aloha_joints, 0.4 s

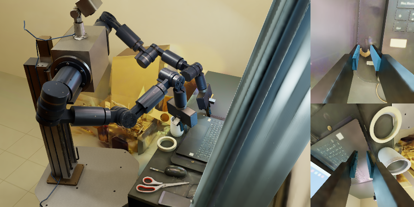R joints 158 -121 57 43 21 -101 1, 494 -83 133, 12 13 -98, -73 69 0, 18. L joints -143 -107 132 -28 -16 64 -23, 640 207 34, 30 -5 -95, -24 -97 -2, 22. Camera 478 -1313 1131, -9 82 -56, 99 10 0
[-2.495, -1.872, 2.312, -0.493, -0.283, 1.119, -0.407, 0.24, 2.751, -2.107, 0.989, 0.748, 0.370, -1.762, 0.022, 0.19]

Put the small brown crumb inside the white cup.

[-2.495, -1.872, 2.312, -0.493, -0.283, 1.119, -0.407, 0.16, 2.751, -1.965, 1.004, 0.709, 0.451, -1.715, -0.349, 0.28]
